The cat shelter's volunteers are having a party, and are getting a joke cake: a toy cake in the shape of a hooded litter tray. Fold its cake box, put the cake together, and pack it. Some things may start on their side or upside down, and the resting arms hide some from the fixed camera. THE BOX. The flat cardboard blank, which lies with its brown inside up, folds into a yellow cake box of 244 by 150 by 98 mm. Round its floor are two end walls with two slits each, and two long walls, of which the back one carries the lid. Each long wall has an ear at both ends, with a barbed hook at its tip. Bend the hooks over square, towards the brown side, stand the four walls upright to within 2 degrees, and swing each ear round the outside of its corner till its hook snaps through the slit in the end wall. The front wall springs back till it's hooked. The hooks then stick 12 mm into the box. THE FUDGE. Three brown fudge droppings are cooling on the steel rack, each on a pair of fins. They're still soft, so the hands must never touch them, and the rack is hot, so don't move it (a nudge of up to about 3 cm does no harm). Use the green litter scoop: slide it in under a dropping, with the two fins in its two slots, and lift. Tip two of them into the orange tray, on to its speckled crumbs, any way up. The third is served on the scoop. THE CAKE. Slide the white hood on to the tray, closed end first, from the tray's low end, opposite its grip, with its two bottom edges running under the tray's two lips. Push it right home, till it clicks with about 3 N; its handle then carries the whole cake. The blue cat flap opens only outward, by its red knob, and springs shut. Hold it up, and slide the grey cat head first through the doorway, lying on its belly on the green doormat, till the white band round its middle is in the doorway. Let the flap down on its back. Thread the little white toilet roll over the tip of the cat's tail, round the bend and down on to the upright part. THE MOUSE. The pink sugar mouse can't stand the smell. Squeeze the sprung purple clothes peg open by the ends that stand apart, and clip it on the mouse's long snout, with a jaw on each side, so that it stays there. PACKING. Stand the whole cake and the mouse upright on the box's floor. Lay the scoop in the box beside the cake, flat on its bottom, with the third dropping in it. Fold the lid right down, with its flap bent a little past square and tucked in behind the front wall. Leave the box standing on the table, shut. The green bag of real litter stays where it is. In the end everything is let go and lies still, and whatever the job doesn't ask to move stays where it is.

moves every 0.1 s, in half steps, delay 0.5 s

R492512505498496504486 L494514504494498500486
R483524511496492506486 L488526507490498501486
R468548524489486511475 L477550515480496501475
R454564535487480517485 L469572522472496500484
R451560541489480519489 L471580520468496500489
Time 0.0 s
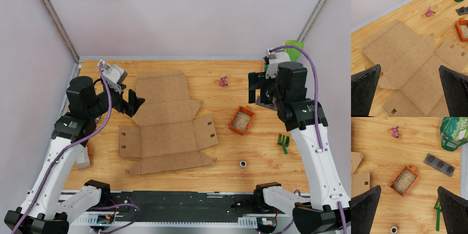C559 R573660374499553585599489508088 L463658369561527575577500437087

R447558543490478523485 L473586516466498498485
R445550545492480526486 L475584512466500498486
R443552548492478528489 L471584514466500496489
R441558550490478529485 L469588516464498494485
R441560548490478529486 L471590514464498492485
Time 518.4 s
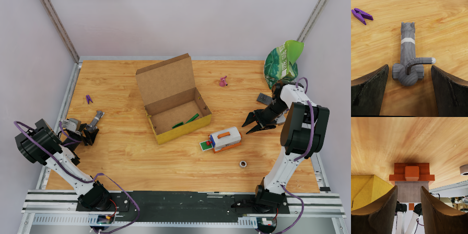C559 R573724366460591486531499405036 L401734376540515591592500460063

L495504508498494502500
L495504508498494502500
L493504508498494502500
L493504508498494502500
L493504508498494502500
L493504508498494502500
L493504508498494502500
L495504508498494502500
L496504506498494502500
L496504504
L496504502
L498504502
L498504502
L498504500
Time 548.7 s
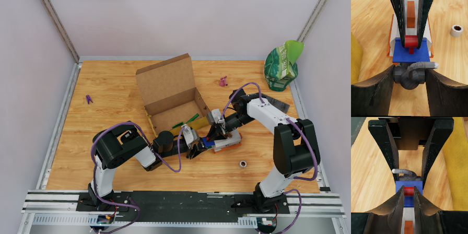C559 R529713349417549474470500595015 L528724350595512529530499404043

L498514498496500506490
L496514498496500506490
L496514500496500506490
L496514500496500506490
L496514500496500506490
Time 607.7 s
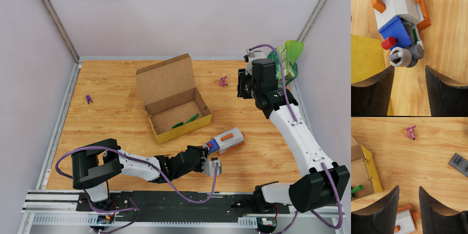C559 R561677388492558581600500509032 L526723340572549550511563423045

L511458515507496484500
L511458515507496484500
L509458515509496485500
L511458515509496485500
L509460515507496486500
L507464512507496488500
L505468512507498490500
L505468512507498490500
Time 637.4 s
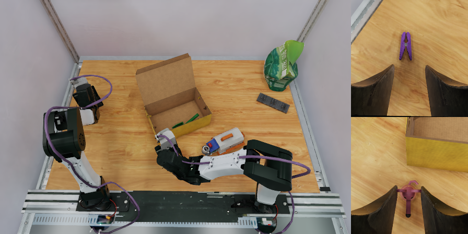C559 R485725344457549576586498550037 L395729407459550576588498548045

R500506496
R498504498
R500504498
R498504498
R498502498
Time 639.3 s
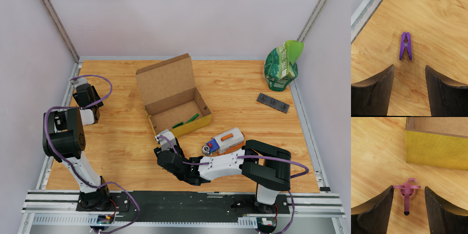C559 R486727344457550575586497551049 L395729407459550576588498548045

R505484492 L488498493
R509474483 L488498493
R512464477 L490498493
R512454475502502506500 L498498496
R511456483501504508500
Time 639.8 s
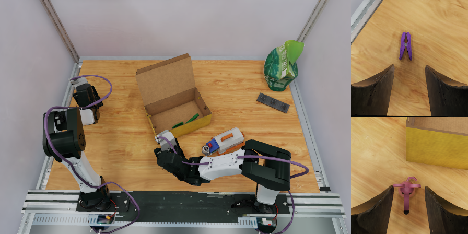C559 R486728343457551575585496552049 L395729407459550576588498548045

R515464489501508508500
R516472493502508506500
R517472491502508506500
R517468491502508506500
R517466491501510508500
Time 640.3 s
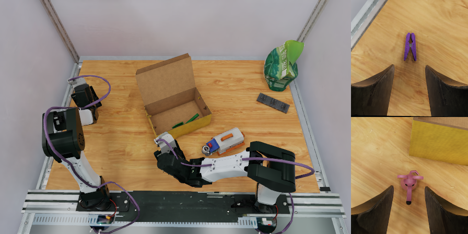C559 R487725339456552573583495555049 L393729407459550576587499549045

R516470493501510508500
R512474497501510508500
R510478501503508508500
R508480503504508506500
R508480503503508508500 L500504498
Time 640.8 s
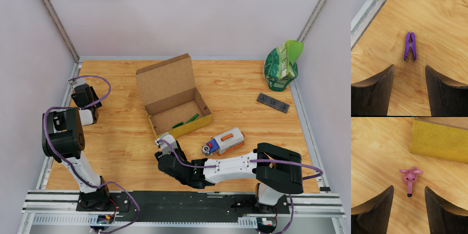C559 R488723338456553573583494555049 L393729407459550576588499548045

R506480502503508508500
R506480502503508508500
R506480502503508508500
R506480502503508508500
R506480502503508508500
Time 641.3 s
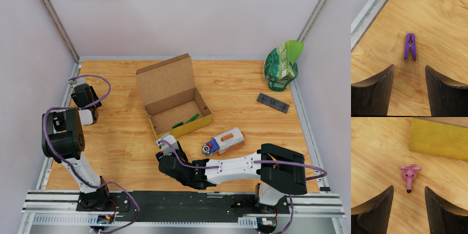C559 R489722337456553573584494554049 L393728406459550576588499548045

R506480504503508508500
R506482504501506508500
R506488502502506506500
R506496502
R506498502
R506500500
R504500500
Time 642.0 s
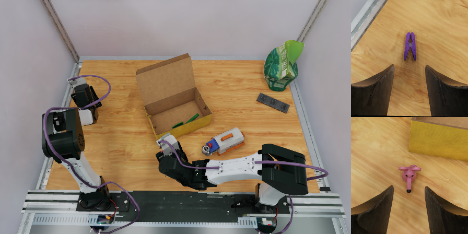C559 R489720337457551574585496553049 L393728406459550576588499548045

R504500500
R504500500
R504500500
R504500500
R504500500
R504502500
R504502500
R504502500 L498506504
R504502500 L497510508
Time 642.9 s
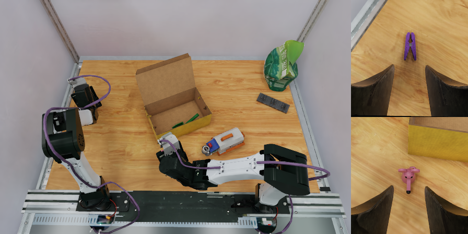C559 R489719337457550575586496552049 L393728406459550576588499548045

R504502498 L493518516
L491524521
L491524521500502502500
L488520527
L484506533506500502500
L482500537510500503500
L482500537510498503500
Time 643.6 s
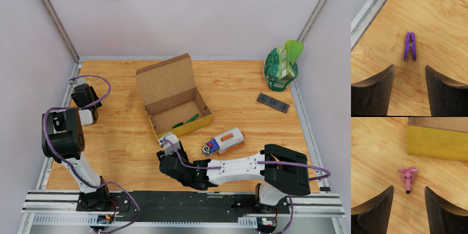C559 R490719337457550575586497551049 L393729406459551576588499548045

L482504537508500503500
L484502535508500501500
L484502531508500501500
L486502523506498500500
L489502521
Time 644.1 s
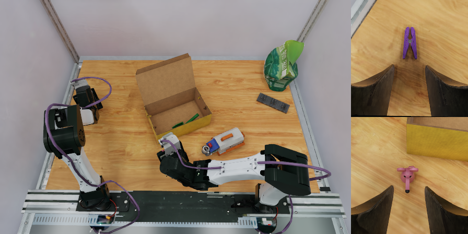C559 R490719337457550575586497551049 L393734407460553575588501547045

L491502519
L491502519
L491502519
L491502519
L491502519
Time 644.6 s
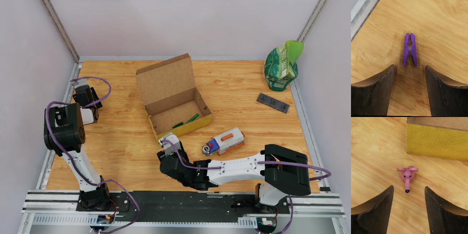C559 R490719337457550575586497551049 L392734409460552576588500547045

L491502515
L493502508
L496502500
L496502498
L496502498
L496502498
L496502498
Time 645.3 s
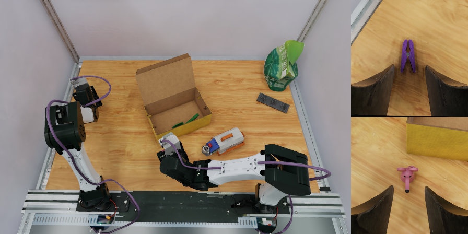C559 R490719337457550575586497551049 L391734412460550577588499547045

L496502498
L496502498
L496502498
L496502498
L496502498
L498500500
L500500500
L502500500500500500473
L502500500500500500473
L502500500498500500479
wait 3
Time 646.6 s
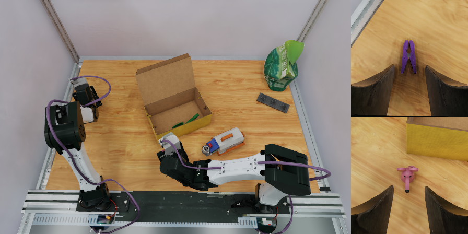C559 R490719337457550575586497551049 L391734412459550577588499547042

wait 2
L502498498
L502492500
L502484500
L502478498
L502474498
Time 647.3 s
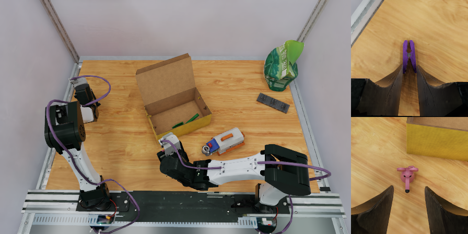C559 R490719337457550575586497551049 L391734412459550577588499547020

L502472498
L502472498
L502472496
L502472498
L502472498
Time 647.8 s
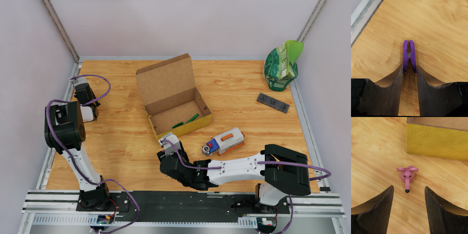C559 R490719337457550575586497551049 L390734412460551576588500547020

L502472498
L502472498
L502472498
L502474498
L500478502506500502500
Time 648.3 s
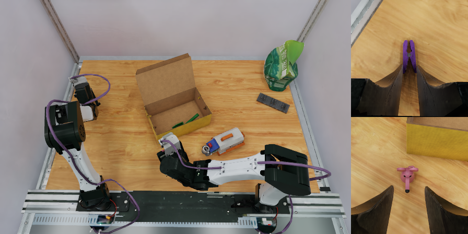C559 R490719337457550575586497551049 L390734412460552575588500547020

L500488500
hold
hold
hold
R512494505498498498500 L500490498
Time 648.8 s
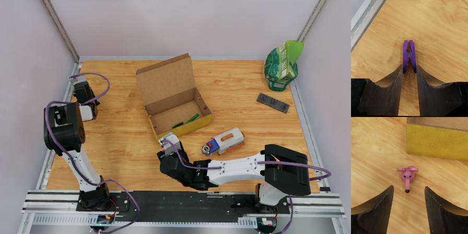C559 R490719337457550575586497551049 L391731412460551576588500547019

R523486510496498498500 L500476498
R547472517494498496500 L500466498
R567464520491496491500 L498460498
R569472522489496487500 L498468500
R575480521487494481500 L502470500498500502500
R579488515487490477500 L508470499496504502500
R583492515485490477500 L510466495494506504500
R597476518485488481500 L525442486487516509500
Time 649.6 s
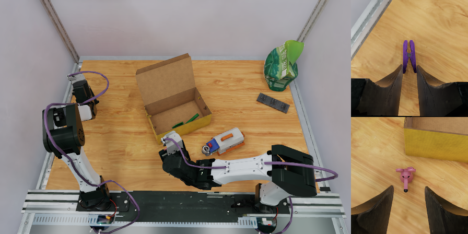C559 R493714338456549575586500550049 L391727411460550576588500547019

R607468521485486481500 L540424477481526513500
R607472519485484481500 L552426471477532517500
R597474512487482481500 L558436470475536516500
R578480505487480483500 L556464468471534514500
R568476504489478485500 L554486463467534514500
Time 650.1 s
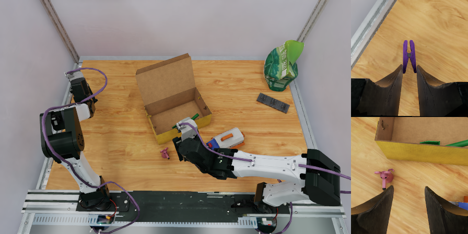C559 R505705344458552574587501549049 L391723410460552575588501547019

R566464508493480491500 L555492461465534514500
R561456510494480494500 L552488463469534514500
R561452510496478496500 L556478466471536516500
R559450510496476498500 L556474464473538516500
R548462505496478498500 L550480469475536514500
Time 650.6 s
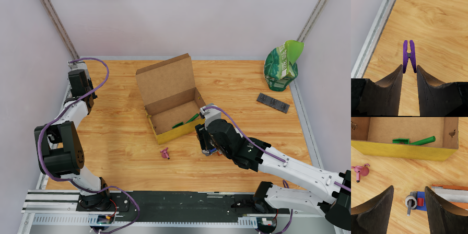C559 R526697350460557572587500548049 L399707405466556576594514531019

R534468500498476498500 L554482465473538516500
R518474495498476498500 L557484460471542520500
R508480495498478500500 L565484454469546522500
R498482494498482500500 L569482450468548524500
R491486491498484500500 L565480450470548526500
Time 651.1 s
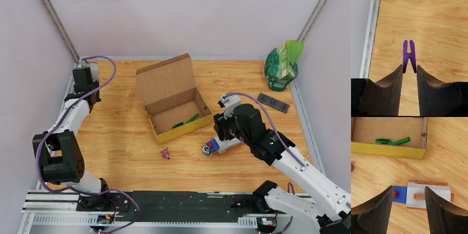C559 R540689355461557572588500548049 L406703399473564572596525513019

R489488491498486500500 L563484450470548526500
R490486495500488502500 L560488448470548528500
R490486495500488502500 L556490447470546530500
R490486495500488502500 L554492447470546532500
R492486497500490502500 L551492449472546532500
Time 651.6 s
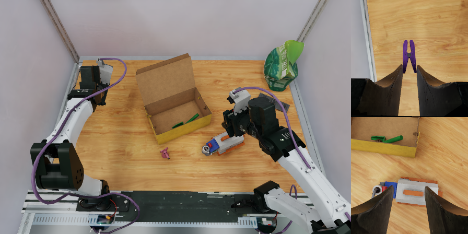C559 R546686356458558570585499552049 L417698392483571568592536486019

R492486497500490502500 L549494449472546532500
R494486498500492502500 L548494447474544532500
R494486498500492502500 L547494449474544534500
R494486498500492500500 L547494449476546535500
R494486498500492500500 L545496449476546535500
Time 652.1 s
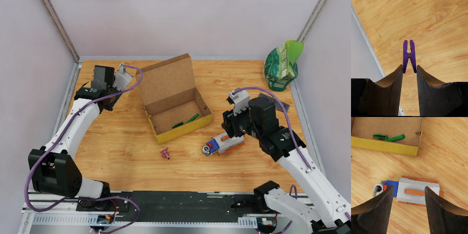C559 R545687355457559569584500554049 L429694383490578561577545455019

R494486498500492500500 L545498449476546535500
R494486500500492502500 L543500449478544535500
R494486500500492502500 L543502451478544535500
R494488500500492502500 L543506453478544537500
R494494500500492500500 L543508453477546539500
